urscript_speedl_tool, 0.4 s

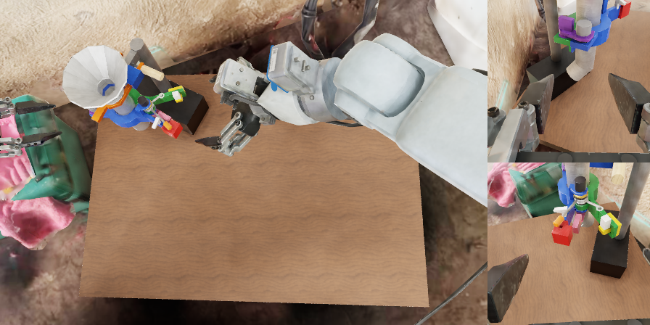R -136 663 264, -79 59 15, 19 2 98, 101. L -398 688 269, 88 38 29, 31 1 -95, 49. Camera 967, -11 96 26, 99 11 0

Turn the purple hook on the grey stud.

speedl(in_tool([0.000, 0.000, 0.001, 0.00, 0.00, 0.00]), a=5) # right
rq_move(2) # right
speedl(in_tool([0.000, -0.002, 0.000, 0.00, 0.00, 0.00]), a=5) # left
rq_move(130) # left
